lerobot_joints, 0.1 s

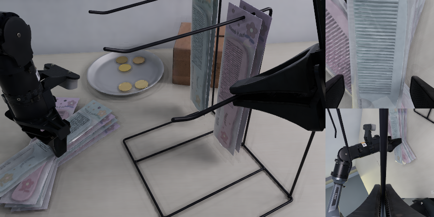R joints 7 51 -38 60 48 29, 197 -105 283, 43 78 -46, -43 -27 -86, 4. L joints -17 115 -73 -1 56 21, 346 202 45, -4 1 -100, -59 -81 2, 73. Camera 5 -34 450, 72 3 -69, 0 -100 -4
{"right_j1.pos": 7.1, "right_j2.pos": 50.6, "right_j3.pos": -38.0, "right_j4.pos": 60.5, "right_j5.pos": 48.1, "right_j6.pos": 28.7, "right_grip.pos": 4, "left_j1.pos": -17.1, "left_j2.pos": 114.7, "left_j3.pos": -73.5, "left_j4.pos": -1.0, "left_j5.pos": 56.4, "left_j6.pos": 21.2, "left_grip.pos": 74}

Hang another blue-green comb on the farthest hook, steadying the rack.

{"right_j1.pos": 7.1, "right_j2.pos": 50.6, "right_j3.pos": -38.0, "right_j4.pos": 60.5, "right_j5.pos": 48.1, "right_j6.pos": 28.7, "right_grip.pos": 0, "left_j1.pos": -17.6, "left_j2.pos": 114.9, "left_j3.pos": -72.5, "left_j4.pos": 0.0, "left_j5.pos": 54.9, "left_j6.pos": 20.4, "left_grip.pos": 74}
